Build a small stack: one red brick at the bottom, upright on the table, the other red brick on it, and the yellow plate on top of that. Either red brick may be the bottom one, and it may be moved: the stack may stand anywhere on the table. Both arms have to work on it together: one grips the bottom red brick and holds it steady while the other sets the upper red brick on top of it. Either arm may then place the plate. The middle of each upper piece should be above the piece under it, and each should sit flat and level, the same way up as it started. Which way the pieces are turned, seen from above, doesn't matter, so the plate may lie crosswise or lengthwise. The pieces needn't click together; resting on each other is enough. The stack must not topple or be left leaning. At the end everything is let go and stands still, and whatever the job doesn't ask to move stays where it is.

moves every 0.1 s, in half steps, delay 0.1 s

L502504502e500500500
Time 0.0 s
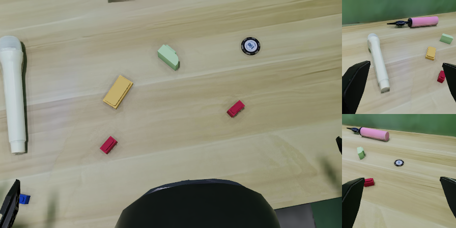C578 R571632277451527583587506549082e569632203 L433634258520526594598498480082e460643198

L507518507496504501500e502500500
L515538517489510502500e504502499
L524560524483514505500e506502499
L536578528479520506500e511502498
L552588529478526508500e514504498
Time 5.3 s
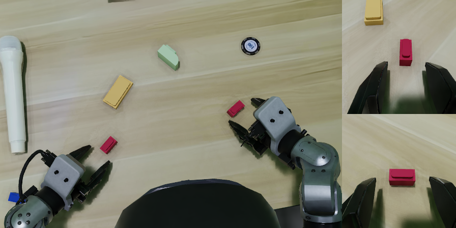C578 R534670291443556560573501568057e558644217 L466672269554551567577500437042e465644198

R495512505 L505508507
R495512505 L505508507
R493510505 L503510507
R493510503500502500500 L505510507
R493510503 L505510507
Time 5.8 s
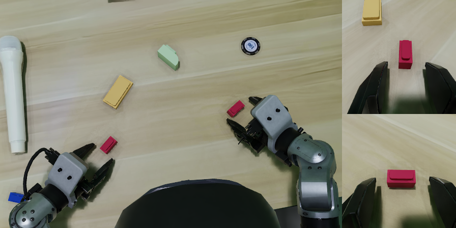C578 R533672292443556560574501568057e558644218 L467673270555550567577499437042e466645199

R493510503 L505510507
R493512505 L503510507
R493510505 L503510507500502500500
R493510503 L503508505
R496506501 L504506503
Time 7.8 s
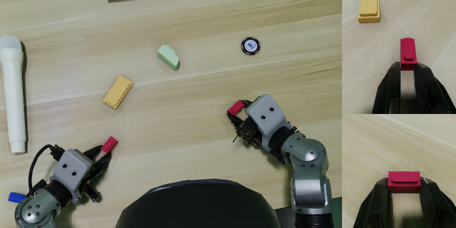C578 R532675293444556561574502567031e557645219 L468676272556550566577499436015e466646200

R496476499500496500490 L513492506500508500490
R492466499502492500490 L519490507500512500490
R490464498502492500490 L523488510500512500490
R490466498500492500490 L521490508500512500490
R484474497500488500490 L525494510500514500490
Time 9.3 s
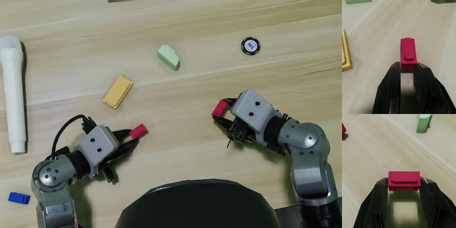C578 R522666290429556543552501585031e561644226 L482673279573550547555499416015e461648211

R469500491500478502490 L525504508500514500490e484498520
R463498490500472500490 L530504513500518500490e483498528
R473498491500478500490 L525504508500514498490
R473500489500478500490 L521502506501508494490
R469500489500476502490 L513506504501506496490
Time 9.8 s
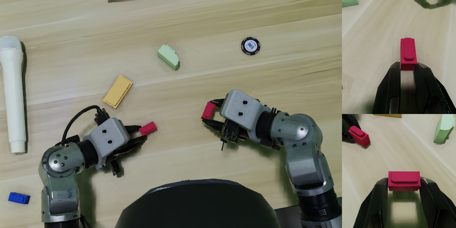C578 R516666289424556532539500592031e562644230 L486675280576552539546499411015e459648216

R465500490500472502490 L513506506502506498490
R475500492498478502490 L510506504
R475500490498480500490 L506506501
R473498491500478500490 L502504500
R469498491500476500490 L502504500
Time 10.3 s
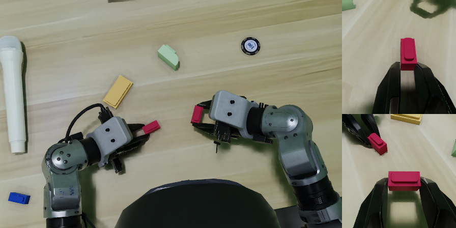C578 R511666287419556519524501597031e562643235 L488676281578550538544501410015e459649217

R475500492500478500490 L502504498
R477500490498480502490 L502504498
R479500492500482502490 L500504498
R479498494500482502490
R481498495500484500490
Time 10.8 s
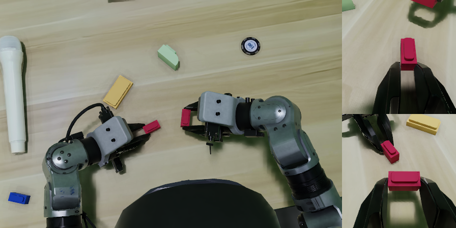C578 R506666285417556507509501600031e561643239 L488676282578550538544500410015e459649217

R483498495500486500490
R485498495500488500490 Le490496500
R488498498500490502490e507492519 Le490496500
R488496498500490502490e509490520
R486496498500490502490
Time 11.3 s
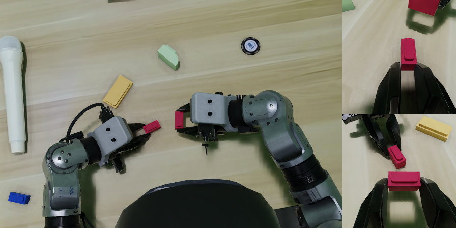C578 R503667284417556499500501600031e560642242 L488676282578550538543501410015e458648217

R484494497500490502490
R488496500502492502490
R488496500500490502490
R488496500500490502490
R486494500500490502490
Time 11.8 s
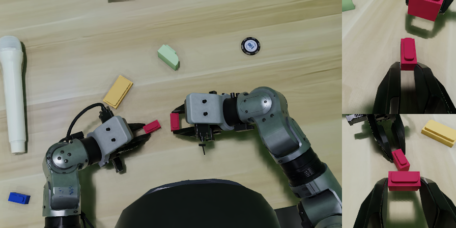C578 R501667284418556494494501600031e560641245 L488676282578550538544500410015e458648217

R486494498500490502490
R486494498502490502490
R486494498502490502490e503490521
R488494500500494502490e505490517
R492494501
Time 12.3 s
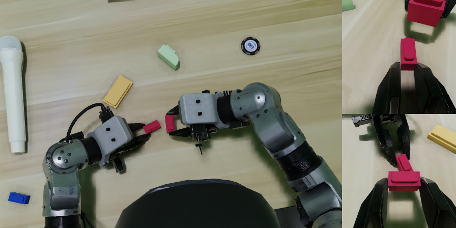C578 R498667283418556489487501599031e560640248 L488676282578550538544500410015e458648217

R495496503
R499496506
R499496506
R499494506
R499494506
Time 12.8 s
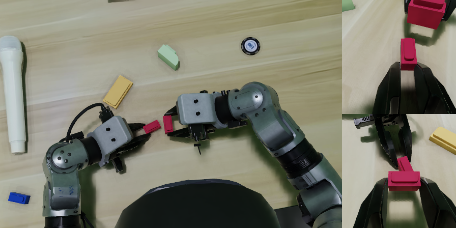C578 R498667282418556487486502599031e560640249 L488676282578550538544500410015e458648217

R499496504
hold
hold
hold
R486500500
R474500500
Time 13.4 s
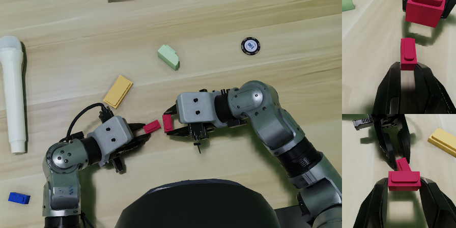C578 R497666283418556488486501599031e560640249 L488676282578550538544500410015e458648217

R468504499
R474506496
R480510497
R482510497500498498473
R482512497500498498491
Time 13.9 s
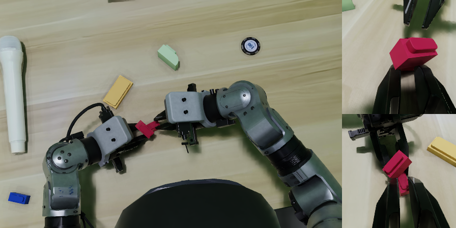C578 R492666283417555488487502599005e557640250 L488676282578550538544500410015e458648217

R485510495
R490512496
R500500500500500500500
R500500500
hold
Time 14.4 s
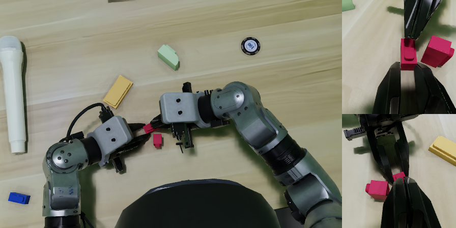C578 R491668283418555488487503599000e556640251 L488676282578550538544500410015e457648217

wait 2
R507490497504490490538 L495492507500510500490
R513482496505480481538 L489484514500518500490
R513482494503480480528 L489486514498518498490
R512492490504478478508 L489488518501522496490
R514496488504476476500 L490490525505528497490
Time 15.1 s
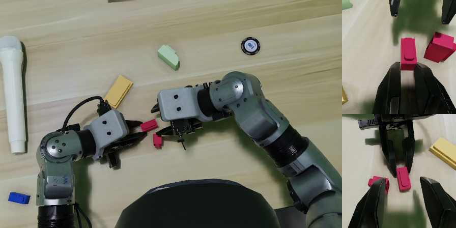C578 R492665283423561483479501598036e556638255 L486676282580552530537498407015e455647221

R514498492506480479500 L490492523507524497490
R514500490506478477500e508466536 L497500516505518497490e477482539
R514500488509474473500e507458540 L498506512505514497490e478482531
R515498484511468469500 L500506510504510499490
R512502480509468471500 L503504507
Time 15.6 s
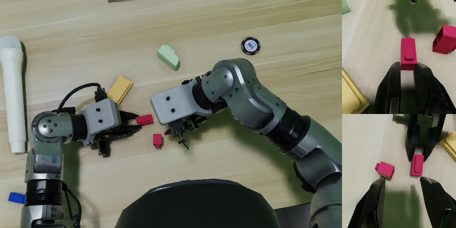C578 R495663282441576475461500592037e557630263 L484676286585550517521498402015e450644231

R515502484513468472500 L503500505
R518502491515470470500e492456533 L503500505
R517502493519470473500e494452534 L501500504e487492502
R518504489517470472500 L501500504e485490504
R515506486517468474500
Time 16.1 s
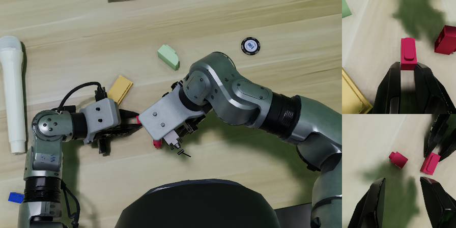C578 R498663280464589473440500580037e554622270 L484676286585549517520500402015e450643232

R516504491521468475500 L501500504
R513502494524468476500 L501498504
R511500496526468478500e482454521 L501498504
R509500497526470480500e480450521 L501498504
R511502494526470480500
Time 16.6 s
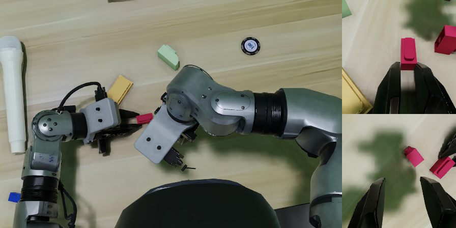C578 R500662278486598483421500562037e550615274 L484676286585549517520500402015e448642232

R510506488523472482500
R505502493527470484500 Le489492504
R504500499531470485500e470462511 Le489490504
R502500500533470487500e464456510
R500504498531470487500
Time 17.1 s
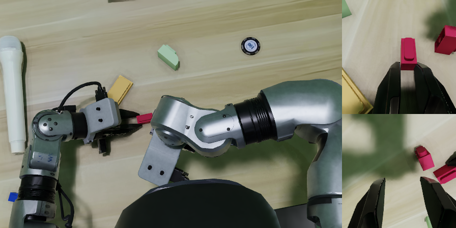C578 R501662276501600501409501541037e545608277 L484676286585549517520500402015e447641232

R501508492528472489500
R492504497532472491500
R487500502534472494500
R489500504523482496500e460476497
R491500507518488499500e466476496
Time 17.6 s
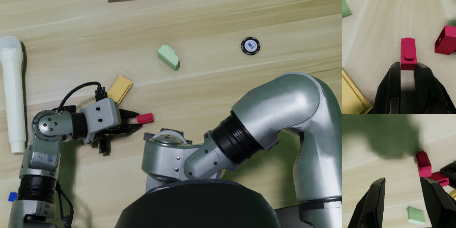C578 R500663273506597522402502518037e536603277 L484676286585549517520500402015e447641232

R491502503514492500500
R490506498512490500500
R487502504514490500500
R485500506514490500500
R487498506512494502500
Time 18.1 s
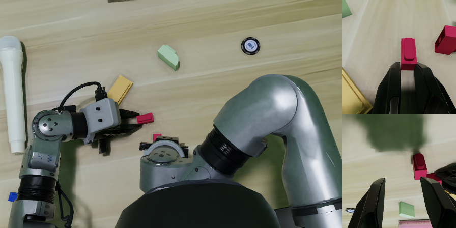C578 R499664272506595531401503511037e530600276 L484676286585549517520500402015e447641232

R489498506512496502500 Le491492505
R486498508512494502500e477488492 Le491492505
R485500506512492502500e475488492
R489502504510494502500
R491502503508496501500
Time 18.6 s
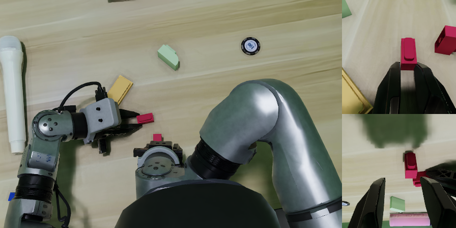C578 R496664272503592538400502503037e525599274 L484676286585549517520500402015e445640232

R487500504510496502500
R485500506510494502500
R483500507511494504500
R486498510510496504500
R488496508508498503500
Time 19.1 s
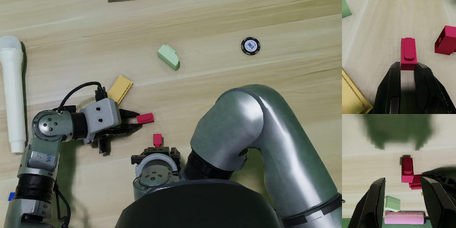C578 R495665271502591542400503498037e521599273 L484676286585549517520500402015e445640232

R492496511506500503500
R492496509
R492496509
R492496509
R495498507
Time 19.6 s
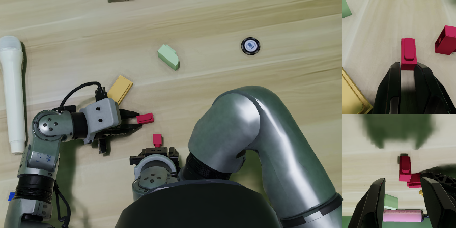C578 R494665271501590544400502497037e520599272 L484676286585549517520500402015e445640232

R497498504
hold
hold
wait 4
R498514510
R497524518
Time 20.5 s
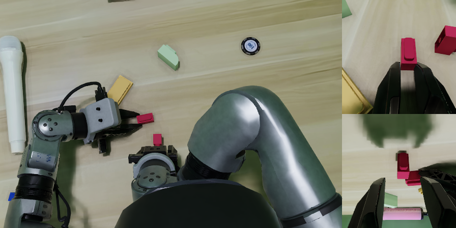C578 R494665272500589545400502497037e521599272 L484676286585549517520500402015e445640232

R494530521
R497528518
R498520514
R501518508
R499516506
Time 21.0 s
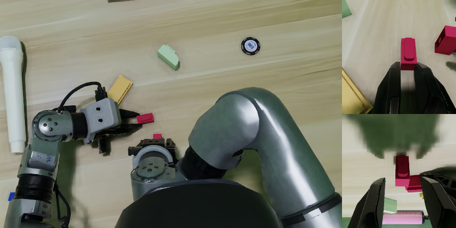C578 R493669276500589545400502497037e521602273 L484676286585549517520500402015e445640232

R501518506
R499516506
R501516504
R500514502
R500510500
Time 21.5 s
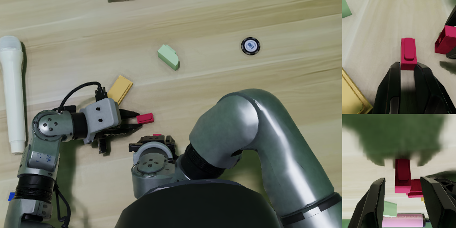C578 R493672277500589545400502498037e522603273 L484676286585549517520500402015e445640232

R500506498
R500504498
R500504498
R500504498
hold
